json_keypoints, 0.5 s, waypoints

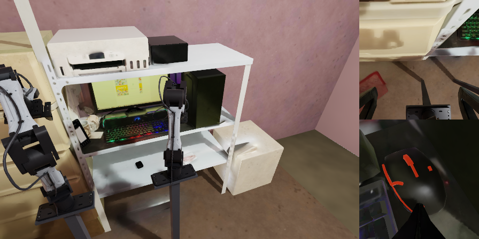R 409 -409 31, 66 -29 -69, -39 -92 0, 0. L 195 270 317, 49 -1 -87, -2 -100 0, 98. Camera -603 -35 742, 78 -29 -55, -35 -94 0
{"right": {"points": [329.4, -375.0, 114.2, 413.0, -400.1, 31.3, 405.1, -418.5, 31.3]}, "left": {"points": [136.7, 271.0, 422.0, 194.1, 210.5, 317.4, 196.8, 328.6, 317.3]}}

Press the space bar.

{"right": {"points": [325.1, -322.4, 173.9, 388.0, -327.3, 71.3, 383.2, -346.7, 71.3]}, "left": {"points": [136.7, 271.0, 422.0, 194.1, 210.5, 317.5, 196.8, 328.7, 317.4]}}
